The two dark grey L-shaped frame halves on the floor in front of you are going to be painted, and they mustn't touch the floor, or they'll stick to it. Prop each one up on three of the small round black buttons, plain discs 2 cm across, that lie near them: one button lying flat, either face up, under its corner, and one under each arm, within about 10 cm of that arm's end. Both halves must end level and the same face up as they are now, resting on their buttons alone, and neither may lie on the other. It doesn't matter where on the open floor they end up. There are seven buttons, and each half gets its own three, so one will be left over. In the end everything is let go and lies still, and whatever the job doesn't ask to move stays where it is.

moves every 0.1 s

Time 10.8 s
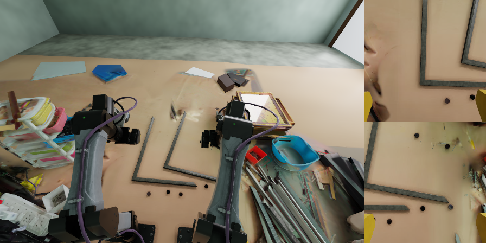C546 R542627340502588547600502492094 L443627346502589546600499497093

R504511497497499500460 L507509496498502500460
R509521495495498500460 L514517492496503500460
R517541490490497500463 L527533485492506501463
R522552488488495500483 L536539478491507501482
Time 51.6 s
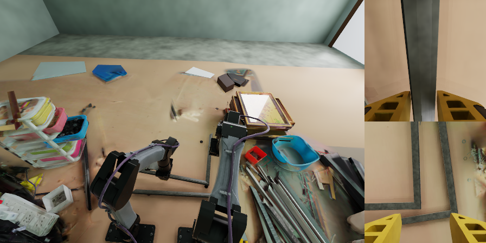C546 R547645339506595532598501479042 L482694337501600501518499598020

L500516499
L500515500
L500514501
L500513500
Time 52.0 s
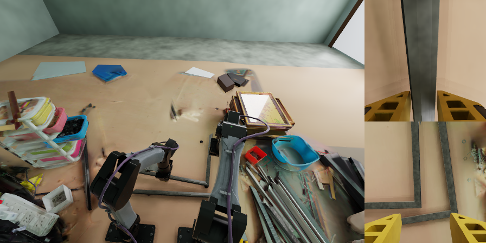C546 R547645339506595532598501479042 L483697337503600502518497598020

L500513499
L498512498497501502490
L497511497497500502490
L497511496496500503490
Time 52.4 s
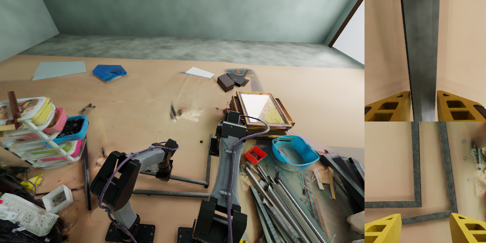C546 R547645339506595532598501479042 L483697338503600503518496598020

L497511496496500503490
L497511496496500502490
L497510496497500503490
L497508497497500502490
L498505498
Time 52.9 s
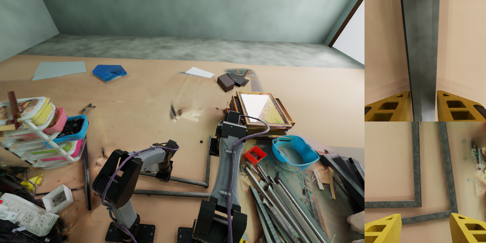C546 R547645339506595532598501479042 L482699337502600501518499598020

L499503499
hold
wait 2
L500500499500500500522
L500500499500500500522
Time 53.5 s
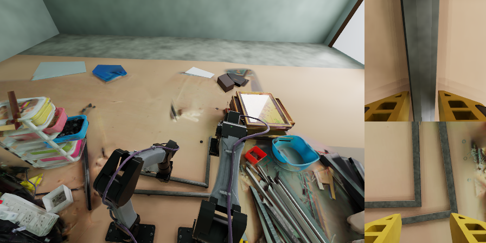C546 R547645339506595532598501479042 L482700337501600500518499598031

L500499499500500500519
L499499499
L499488499
L499477499
L492455500500505501500
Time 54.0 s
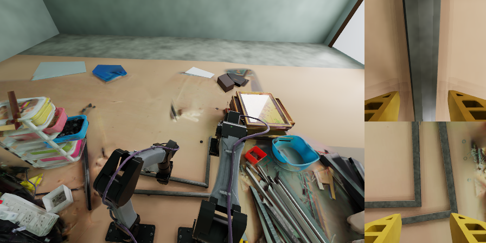C546 R547645339506595532598501479042 L482699336501600499518501598041

L484435502501510501500
L466424505502521502500
L448425502501531505500
L435433497499539508500
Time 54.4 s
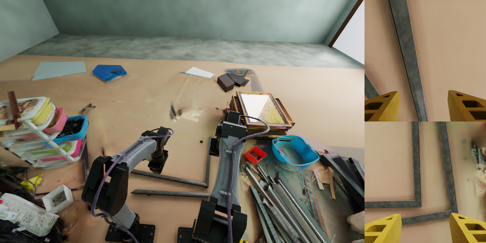C546 R547645339506595532598501479042 L474679343502600505532495595041

L432436495498544510500
L433436495499547510500
L434434496501549510500
L438436495502549509500
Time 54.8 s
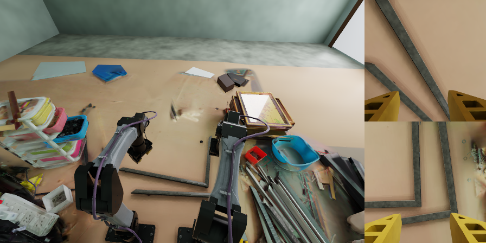C546 R547645339506595532598501479042 L453662347498600507564496577041

L441438494502548509500
L454448492501542508500
L465460492499536506500
L481478491497526504500
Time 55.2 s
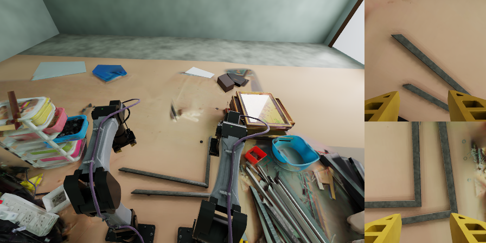C546 R547645339506595532598501479042 L438647349496599514586497552041

L491489492496517503500
L498494492497511502500
L499493495499507502500
L499492497500504501500
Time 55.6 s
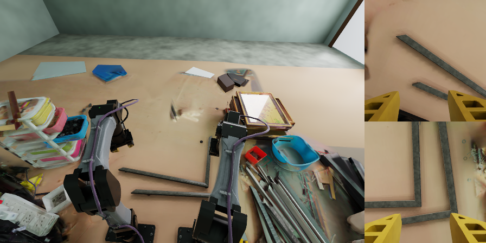C546 R547645339506595532598501479042 L437647347496599511590499543041

L499492497500503501500
L499493498
L499495499
L499498499
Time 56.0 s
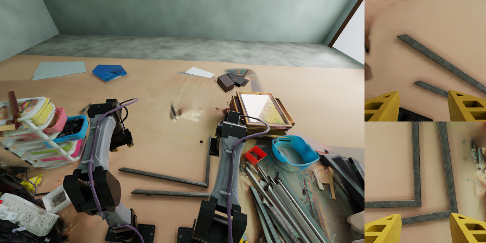C546 R547645339506595532598501479042 L437645347496599511591500541041

hold
hold
hold
hold
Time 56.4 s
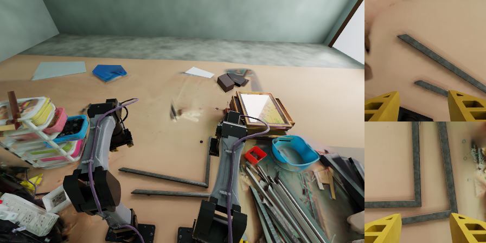C546 R547645339506595532598501479042 L437645347496599511591500541041

hold
hold
hold
hold
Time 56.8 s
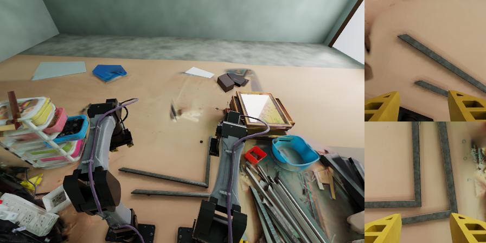C546 R547645339506595532598501479042 L437645347495599511591500541041

hold
hold
hold
hold
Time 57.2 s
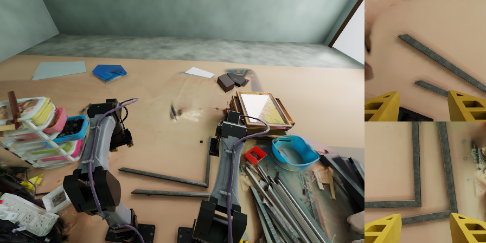C546 R547645339506595532598501479042 L437645347495599511591500541041

done
